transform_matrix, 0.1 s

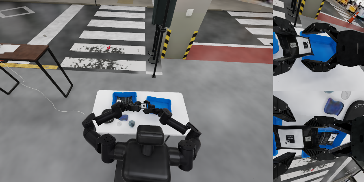R 537 9 172, 53 55 -65, 77 2 64, 89. L 527 48 188, 53 -59 -61, -77 -3 -64, 57. Camera -122 71 1285, 62 2 -79, 8 -100 3
right matrix: -0.366 0.766 0.528 0.537 0.837 0.024 0.546 0.009 0.406 0.642 -0.650 0.172; gripper: 0.089
left matrix: -0.360 -0.767 0.531 0.527 -0.808 -0.027 -0.588 0.048 0.465 -0.641 -0.610 0.188; gripper: 0.057

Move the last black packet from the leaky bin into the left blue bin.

right matrix: -0.350 0.782 0.515 0.522 0.803 -0.032 0.595 -0.015 0.481 0.622 -0.618 0.193; gripper: 0.090
left matrix: -0.319 -0.766 0.557 0.530 -0.812 -0.082 -0.578 0.055 0.488 -0.637 -0.596 0.189; gripper: 0.017
